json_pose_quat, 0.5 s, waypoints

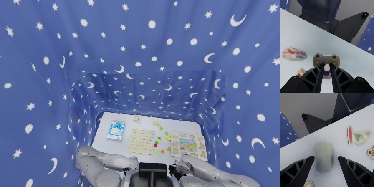R 123 -224 46, -20 8 -98, 49 87 -3, 51. L 136 90 43, 0 0 -100, -37 93 0, 10. Camera -58 62 1242, 64 2 -77, 5 -100 2
{"right": {"position": [0.123, -0.224, 0.046], "rotation": [0.107, -0.255, -0.961, -0.014], "gripper": 0.051}, "left": {"position": [0.136, 0.090, 0.043], "rotation": [0.000, -0.191, 0.982, 0.001], "gripper": 0.010}}

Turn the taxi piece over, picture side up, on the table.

{"right": {"position": [0.117, -0.226, 0.022], "rotation": [0.134, -0.256, -0.957, -0.035], "gripper": 0.050}, "left": {"position": [0.136, 0.090, 0.019], "rotation": [-0.001, -0.191, 0.982, -0.004], "gripper": 0.005}}
